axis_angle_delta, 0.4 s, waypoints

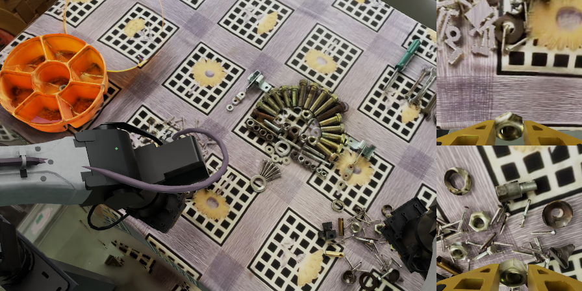R 415 -259 67, 7 0 -100, -36 -93 -2, 17. L 223 81 63, 9 -7 -99, 11 -99 8, 17. Camera 154 -91 749, 29 23 -93, 61 -79 0

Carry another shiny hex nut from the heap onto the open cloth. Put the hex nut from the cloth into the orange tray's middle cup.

right position: -1.9 12.8 1.0; rotation: 0.55 0.17 -0.81 3.9; gripper: 1.1
left position: 4.4 5.7 2.4; rotation: 0.21 -0.04 0.98 6.8; gripper: 1.1
